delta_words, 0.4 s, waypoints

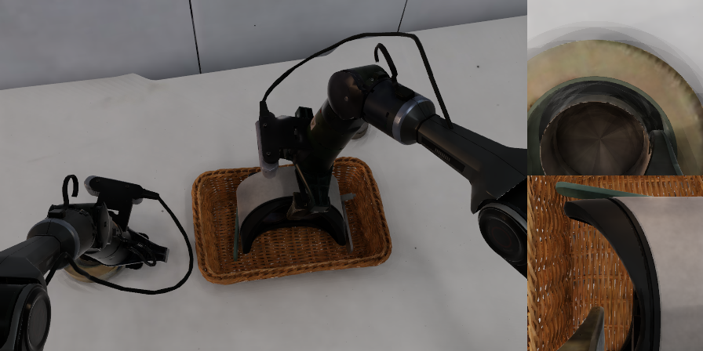R 41 803 410, -33 94 -8, -10 5 99, 100. L -221 902 337, 3 98 20, 98 1 -18, 41. Camera 926, 0 89 47, 100 0 0

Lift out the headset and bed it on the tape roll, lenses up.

R down 11 away 1 cw 1 L right 1 down 1 ccw 1 tipright 1 close 1
